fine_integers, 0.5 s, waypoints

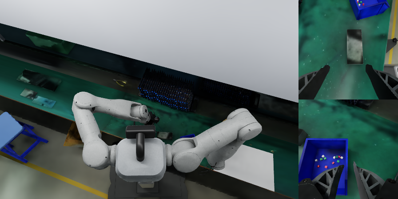R 160 -373 91, 56 13 -82, 21 -98 -1, 24. L 267 -78 122, -3 -42 -91, -100 8 0, 72. Camera -170 -49 1333, 48 1 -88, -1 -100 -2
15996,-37272,9072,-29138,-3120,-9214,2378,26714,-7759,12162,18944,-20545,4135,7151

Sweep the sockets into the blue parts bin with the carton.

16218,-38153,11073,-29190,-3077,-9236,2494,26700,-7759,12160,18944,-20545,4118,7232
